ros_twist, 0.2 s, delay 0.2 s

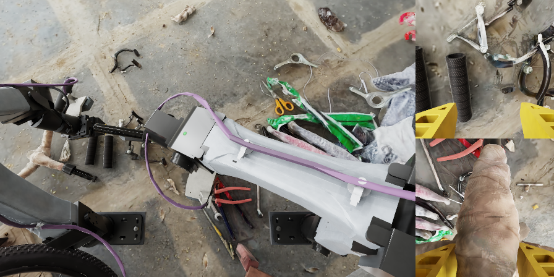R 169 -12 276, 6 -13 -99, 24 96 -11, 44. L 286 366 132, 8 -32 -95, 5 -95 32, 48. Camera 84 0 799, 26 0 -97, 0 -100 0

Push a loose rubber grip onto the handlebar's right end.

right_twist: {linear: {x: 0.000, y: 0.000, z: 0.000}, angular: {x: 0.00, y: 0.00, z: 0.00}}
right_gripper: {position: 0.000}
left_twist: {linear: {x: -0.019, y: 0.009, z: -0.019}, angular: {x: 0.03, y: -0.01, z: 0.05}}
left_gripper: {position: 0.047}
